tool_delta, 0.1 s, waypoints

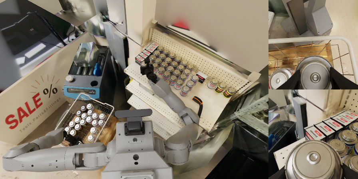R 67 1033 833, -24 34 91, 97 1 26, 62. L -506 1397 230, 56 75 -34, -51 -1 -86, 45. Camera 1197, -2 87 50, 100 2 0

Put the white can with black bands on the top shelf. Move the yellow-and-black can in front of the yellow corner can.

R498523481500500499459 L512481474500499501455
